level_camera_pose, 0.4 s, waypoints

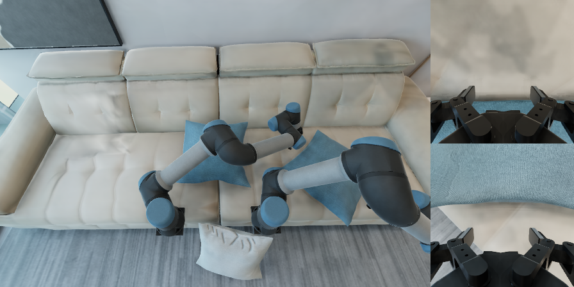R 812 1047 279, -31 87 39, 74 -4 68, 85. L 486 1072 648, 26 92 -27, 75 -2 67, 85. Camera 1516, -2 85 53, 100 3 0
R703762320469587539574496568085 L622768412526592473575498567085

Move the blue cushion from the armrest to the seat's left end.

R699767324468586539574496568085 L625774408
